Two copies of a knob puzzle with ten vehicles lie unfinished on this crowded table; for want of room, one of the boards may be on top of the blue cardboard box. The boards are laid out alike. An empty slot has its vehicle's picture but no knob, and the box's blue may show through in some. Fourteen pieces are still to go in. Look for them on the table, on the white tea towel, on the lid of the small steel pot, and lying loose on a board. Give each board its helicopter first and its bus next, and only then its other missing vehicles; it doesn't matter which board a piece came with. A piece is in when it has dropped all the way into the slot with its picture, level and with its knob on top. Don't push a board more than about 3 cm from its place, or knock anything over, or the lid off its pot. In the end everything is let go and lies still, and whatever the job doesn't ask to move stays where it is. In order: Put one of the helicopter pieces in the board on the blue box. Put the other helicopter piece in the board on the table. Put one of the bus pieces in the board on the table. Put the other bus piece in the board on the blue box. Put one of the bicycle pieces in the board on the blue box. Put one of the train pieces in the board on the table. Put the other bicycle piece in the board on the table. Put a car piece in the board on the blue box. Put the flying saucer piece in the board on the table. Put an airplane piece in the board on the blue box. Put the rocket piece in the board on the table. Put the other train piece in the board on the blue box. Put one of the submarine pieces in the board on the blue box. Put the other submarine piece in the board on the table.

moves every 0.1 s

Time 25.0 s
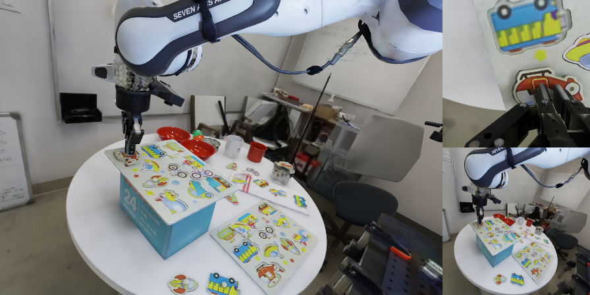C525 R458576375501600500554500416011e564473333

R496505501
R495503502
R495503502
R496504502
R496504502
R496504502
R496504502
R496504502
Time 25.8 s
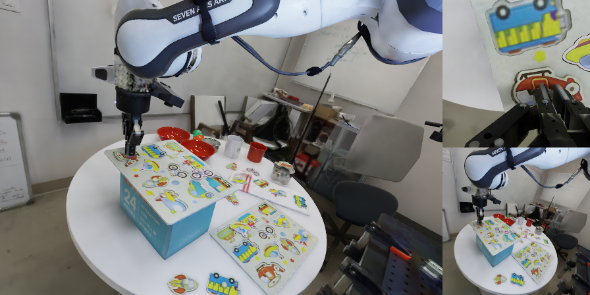C525 R458576375501600500554500416011e564473333

R496504502
R496504501
R497504501
R497504500
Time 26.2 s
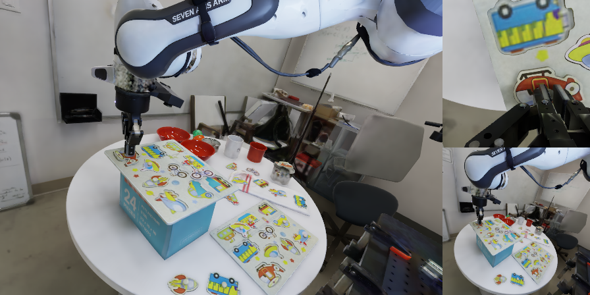C525 R457576375500600501553500415011e564474333

R498503500
R499503500
R500503499
R500503499
R500497498500501500490
R501491497
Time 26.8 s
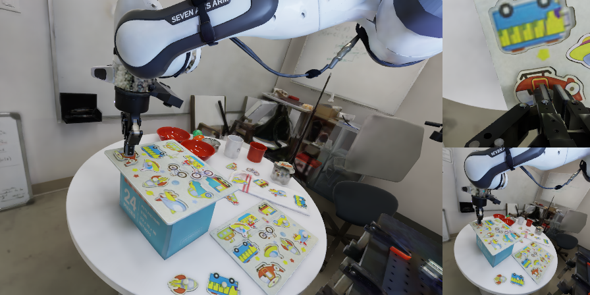C525 R457576375500600501553500415011e564474333

R501492497
R501492498
R501494498
R501496499
R501497499
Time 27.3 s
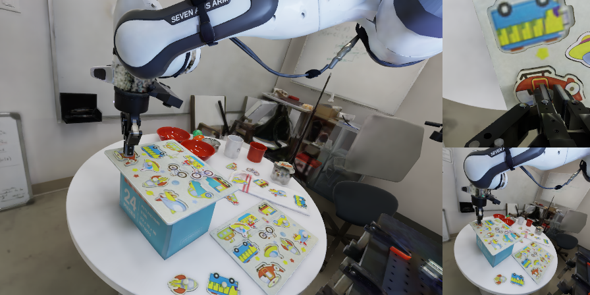C525 R457577375500600501553500415011e564474333

R501498499
R500497499
R500496500
R500497500
R500497500
R500498500
hold
R500499500
R499499500
R500500500
R500501500
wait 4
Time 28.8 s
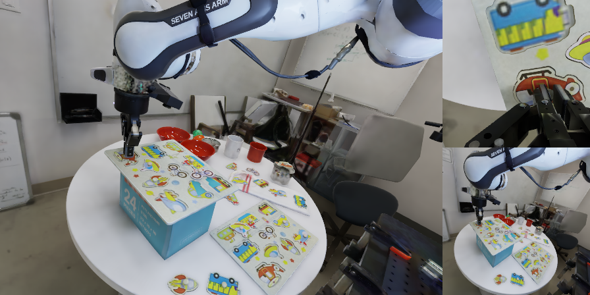C525 R457577375500600501552500415011e564474333

R500501500500500500520
R500501500500500500520
R500501500500500500519
R500499500500500500509
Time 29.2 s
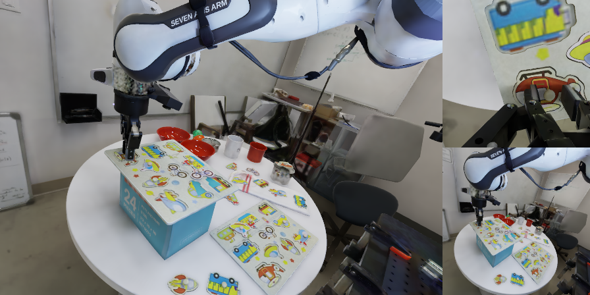C525 R457578375500600500553500415031e564475333

R500498500
R501498500
R501498500
R501498500
R501498500
R501498500
R501498500
R501492500
R501485500
R508474504
R517466507500501499500
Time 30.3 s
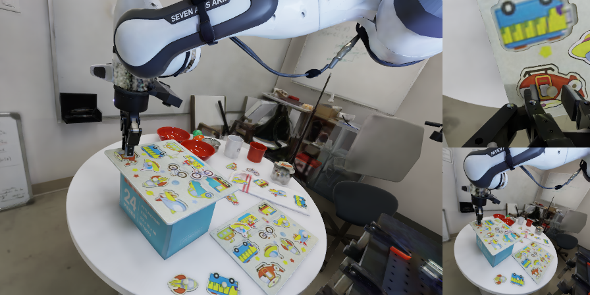C525 R456575376499600502552502415031e564473333

R531467513
R544473516498501498500
R552479518498501498500
R543487512
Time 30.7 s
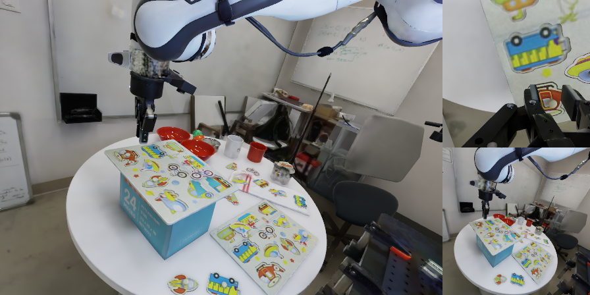C525 R464567383500600502549502413031e569464335

R544491510
R544493509
R548493511498498499500
R539493506
